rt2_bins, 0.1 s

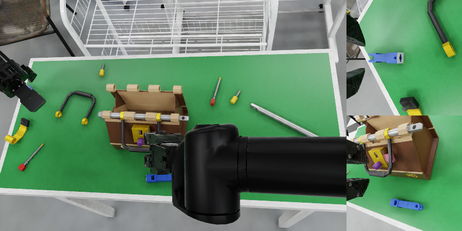R 384 4 200, 30 52 -80, -92 -5 -38, 23. L 606 465 107, 30 37 -88, -78 63 0, 42. Camera 157 -198 915, 40 19 -90, 10 -98 -16

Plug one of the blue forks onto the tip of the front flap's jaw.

0 128 128 128 128 128 128 191 129 129 122 128 128 128 140
